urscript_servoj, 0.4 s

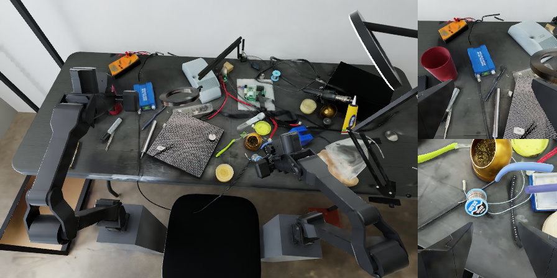R joints 21 66 35 -28 -2 -3, 254 -225 78, 46 22 -86, 42 -91 -1, 50. L joints 0 69 75 -44 1 -1, 354 326 299, 78 -1 -62, -1 -100 1, 86. Camera -122 -6 880, 50 3 -87, 7 -100 0
servoj([0.3629, 1.1551, 0.6097, -0.4965, -0.0402, -0.0522]) # right
rq_move(108) # right
servoj([-0.0058, 1.2079, 1.3016, -0.7620, 0.0119, -0.0101]) # left
rq_move(0) # left

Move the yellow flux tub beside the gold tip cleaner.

servoj([0.3946, 1.0790, 0.4722, -0.3109, -0.0441, -0.0496]) # right
